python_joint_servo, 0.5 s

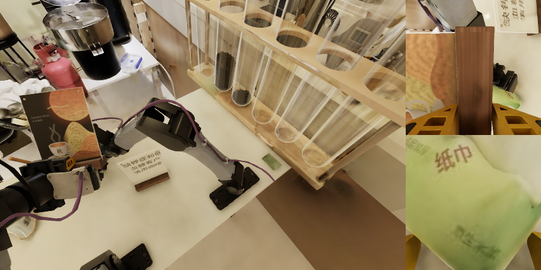R joints 41 129 83 4 -23 -18, 385 192 32, 26 74 -62, 94 -35 -2, 90. L joints -4 51 72 -70 24 105, 205 151 293, 58 -44 -69, -64 27 -72, 23. Camera -123 4 705, 46 -33 -83, -58 -81 0
right.servo_j([0.717, 2.258, 1.455, 0.061, -0.395, -0.311])
right.gripper.move(0.090)
left.servo_j([-0.069, 0.884, 1.249, -1.215, 0.414, 1.824])
left.gripper.move(0.023)

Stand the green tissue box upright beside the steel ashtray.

right.servo_j([0.717, 2.279, 1.482, 0.058, -0.388, -0.308])
left.gripper.move(0.000)
